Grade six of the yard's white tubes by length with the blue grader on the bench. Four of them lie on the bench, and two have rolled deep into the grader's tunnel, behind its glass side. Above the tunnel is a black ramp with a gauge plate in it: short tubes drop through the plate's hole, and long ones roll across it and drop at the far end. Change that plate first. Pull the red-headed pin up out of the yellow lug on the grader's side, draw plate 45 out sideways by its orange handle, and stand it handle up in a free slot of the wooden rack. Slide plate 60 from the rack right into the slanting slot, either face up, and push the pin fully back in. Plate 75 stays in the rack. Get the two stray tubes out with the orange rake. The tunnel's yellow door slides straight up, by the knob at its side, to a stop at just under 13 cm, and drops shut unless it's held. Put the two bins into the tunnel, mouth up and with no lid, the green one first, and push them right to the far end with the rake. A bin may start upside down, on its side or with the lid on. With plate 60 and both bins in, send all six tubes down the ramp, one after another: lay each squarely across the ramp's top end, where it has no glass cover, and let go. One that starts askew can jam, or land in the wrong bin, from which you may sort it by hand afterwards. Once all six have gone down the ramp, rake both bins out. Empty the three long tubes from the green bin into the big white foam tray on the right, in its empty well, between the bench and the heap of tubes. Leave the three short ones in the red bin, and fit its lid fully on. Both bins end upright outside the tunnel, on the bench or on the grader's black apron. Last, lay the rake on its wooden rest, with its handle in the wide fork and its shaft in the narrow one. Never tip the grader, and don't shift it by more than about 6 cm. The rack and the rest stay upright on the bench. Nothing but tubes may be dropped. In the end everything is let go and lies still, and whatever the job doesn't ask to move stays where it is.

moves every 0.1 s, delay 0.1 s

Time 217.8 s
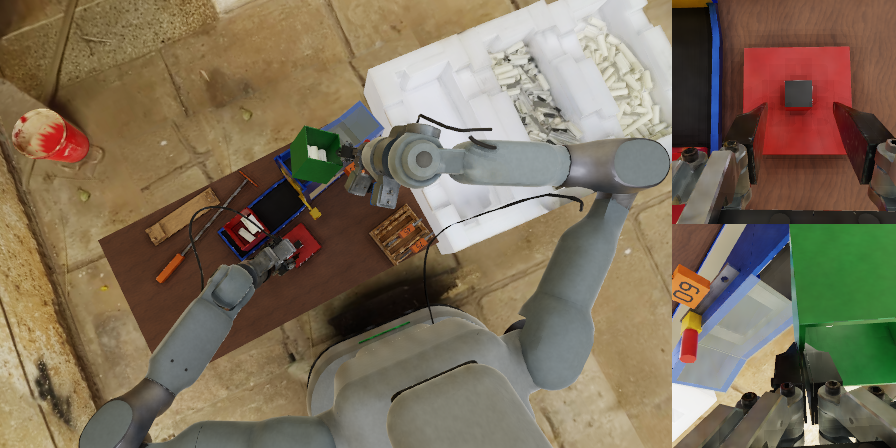C585 R507747317456586527413452511003e630688293 L476816265538586533564500423043e408704173

R533509516496511499498 L505513503
R521506509497507499498 L502510501
R521508509497507499498 L502509502
R526512511496510499498 L503511503
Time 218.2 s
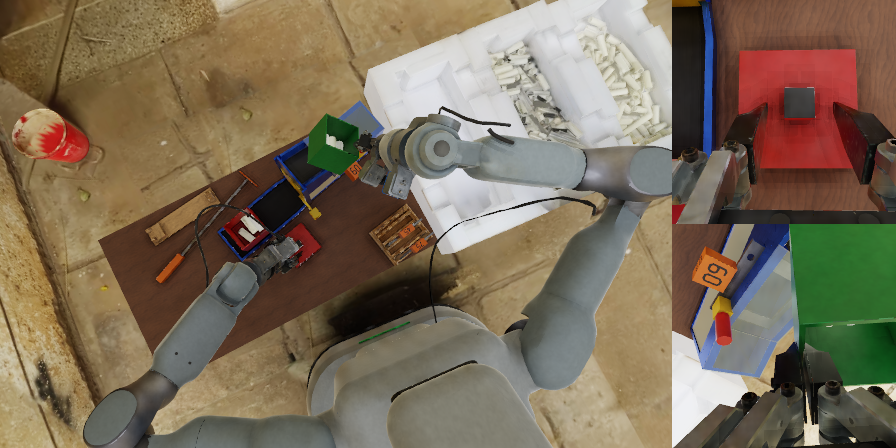C585 R517749322460587529415453524003e636689290 L477820267538586533564500423043e408706177

R533514515495512499498 L505513503
R521510508496507499498 L502510501
R521511509496508499498 L499505500499500501460
R525515510495510499498 L498502500499500501460
